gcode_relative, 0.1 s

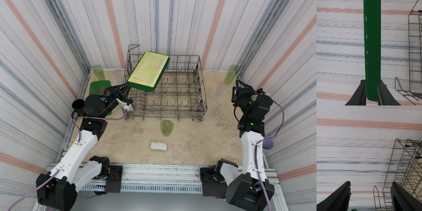R 349 -348 336, 99 13 -7, -7 -6 -100, 45. L 313 155 366, 79 -61 9, 4 -10 -99, 13. Camera -165 10 952, 54 1 -84, 2 -100 0

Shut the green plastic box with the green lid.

T1 G91 G1 X0.0 Y0.0 Z0.0 A0.0 B0.0 C0.0 S45.2
T2 G91 G1 X1.2 Y13.9 Z1.8 A0.0 B-0.2 C1.0 S0.0
